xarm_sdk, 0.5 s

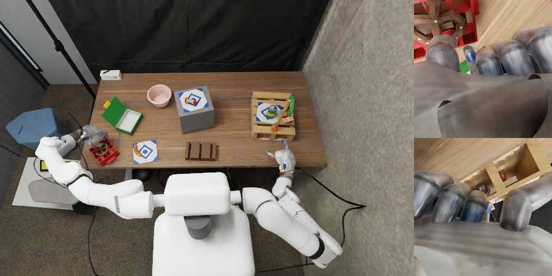R 387 -424 90, 72 44 -53, -45 88 12, 95, tips -57 -118 216, -67 -232 217, -19 -163 137, 1 -167 131, 22 -172 125. L 480 554 88, 1 0 -100, 96 -26 1, 17, tips -39 147 213, -41 187 216, -11 152 136, 10 155 132, 31 158 127. Camera -188 -30 1350, 46 -1 -89, -4 -100 -1
right.set_servo_cartesian([387.3, -423.8, 89.6, 167.6, 56.9, -163.2])
right.set_gripper_position(850)
right.move_thumb(-57.2, -118.4, 216.2)
right.move_index(-67.4, -231.8, 217.0)
right.move_middle(-18.6, -163.2, 136.6)
right.move_ring(1.5, -167.3, 131.0)
right.move_little(21.8, -171.6, 125.3)
left.set_servo_cartesian([479.7, 554.1, 87.9, 179.7, 0.0, 74.8])
left.set_gripper_position(153)
left.move_thumb(-39.1, 147.5, 213.0)
left.move_index(-40.5, 186.9, 215.6)
left.move_middle(-10.7, 152.1, 136.5)
left.move_ring(9.7, 154.9, 131.6)
left.move_little(30.7, 157.8, 126.5)

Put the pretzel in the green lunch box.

right.set_servo_cartesian([387.3, -423.9, 89.7, 167.5, 56.9, -163.3])
left.set_servo_cartesian([478.5, 556.2, 70.5, 179.8, -0.3, 74.9])
left.set_gripper_position(173)
